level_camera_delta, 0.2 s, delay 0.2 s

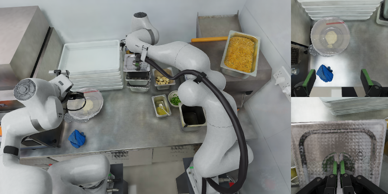R -72 818 785, -11 99 -1, -1 1 100, 8. L -389 704 439, -4 89 46, 100 1 8, 91. Camera 1099, -2 85 53, 100 2 0

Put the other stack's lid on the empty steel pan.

R503504501501503500492
